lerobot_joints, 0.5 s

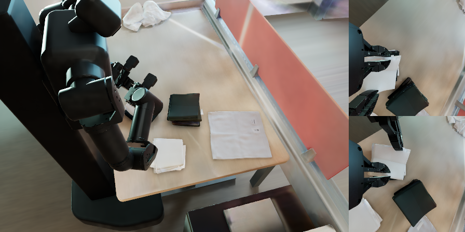R joints -13 -13 65 -112 -74 62 -64, 182 130 120, 25 34 -91, 68 -73 -9, 11. L joints 54 39 -17 -137 67 1 65, 138 256 118, 36 21 -91, 61 -79 6, 10. Camera 116 -663 1122, 15 57 -81, 97 -25 0
{"right_j1.pos": -12.6, "right_j2.pos": -13.0, "right_j3.pos": 64.5, "right_j4.pos": -111.7, "right_j5.pos": -73.8, "right_j6.pos": 61.5, "right_j7.pos": -64.0, "right_grip.pos": 10, "left_j1.pos": 53.8, "left_j2.pos": 39.0, "left_j3.pos": -16.6, "left_j4.pos": -137.2, "left_j5.pos": 67.3, "left_j6.pos": 1.2, "left_j7.pos": 65.1, "left_grip.pos": 10}

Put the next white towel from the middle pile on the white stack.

{"right_j1.pos": 0.2, "right_j2.pos": -23.2, "right_j3.pos": 52.1, "right_j4.pos": -131.6, "right_j5.pos": -84.5, "right_j6.pos": 57.6, "right_j7.pos": -81.8, "right_grip.pos": 0, "left_j1.pos": 40.1, "left_j2.pos": 35.3, "left_j3.pos": -25.1, "left_j4.pos": -146.8, "left_j5.pos": 67.4, "left_j6.pos": 22.1, "left_j7.pos": 78.5, "left_grip.pos": 0}
